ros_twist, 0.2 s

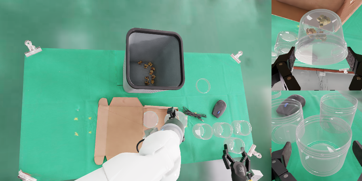R 289 -504 32, 93 -21 -31, -22 -98 1, 97. L 439 -142 147, 15 -52 -84, 96 27 0, 83. Camera 459 197 850, 16 -22 -96, -6 -98 21

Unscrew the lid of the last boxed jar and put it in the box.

right_twist: {linear: {x: -0.114, y: 0.023, z: 0.106}, angular: {x: 0.00, y: -0.01, z: 0.01}}
right_gripper: {position: 0.097}
left_twist: {linear: {x: -0.016, y: 0.020, z: 0.022}, angular: {x: -0.03, y: -0.09, z: -0.25}}
left_gripper: {position: 0.066}
